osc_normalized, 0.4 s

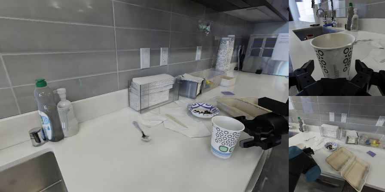R 343 41 67, 52 83 -22, 84 -54 -7, 85. Camera 228 491 341, 73 -59 -35, -63 -78 0

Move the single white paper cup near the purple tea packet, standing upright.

[0.025, 0.037, -0.005, -0.019, -0.027, 0.009, -1.00]
